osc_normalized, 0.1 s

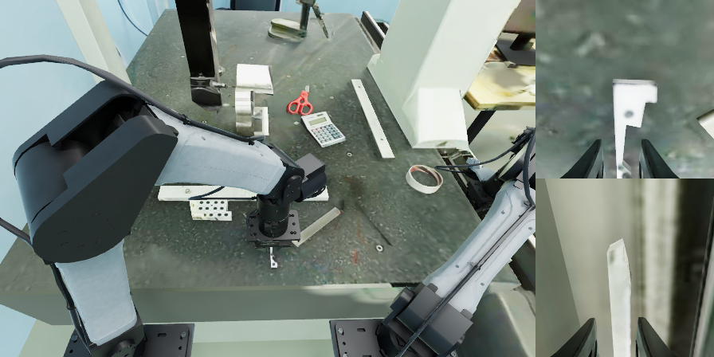R 313 -572 -48, -1 7 -100, -5 -100 -7, 25. L 187 -22 17, 0 -1 -100, 2 -100 1, 25. Camera -84 5 559, 65 -3 -76, -3 -100 2

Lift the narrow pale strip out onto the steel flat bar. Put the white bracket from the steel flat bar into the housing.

[0.003, -0.002, -0.004, 0.000, 0.000, 0.000, 0.48, 0.000, -0.001, 0.006, -0.004, -0.002, -0.001, 0.50]
